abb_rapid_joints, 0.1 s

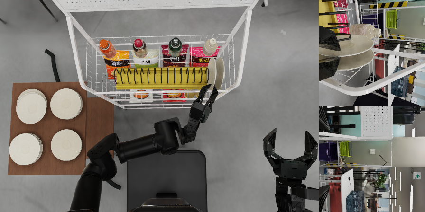R joints 85 -25 -43 -152 -48 -15 -10, 319 -410 365, 100 -10 -1, -10 -100 0, 94. L joints -34 7 -78 -88 58 5 49, 489 -208 126, 81 -45 -36, -42 -89 17, 11. Camera 313 -10 1097, 10 3 -99, -1 -100 -4
T_ROB_R: MoveAbsJ [84.9,-25.4,-43.1,-151.6,-47.5,-15.0,-10.5], vmax, fine, tool0;
T_ROB_R: g_MoveTo 94.2;
T_ROB_L: MoveAbsJ [-34.3,7.5,-78.2,-87.8,57.7,5.5,48.5], vmax, fine, tool0;
T_ROB_L: g_MoveTo 11.2;

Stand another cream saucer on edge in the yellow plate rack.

T_ROB_L: MoveAbsJ [-34.1,8.0,-78.1,-88.6,58.2,5.6,48.7], vmax, fine, tool0;
T_ROB_L: g_MoveTo 14.7;
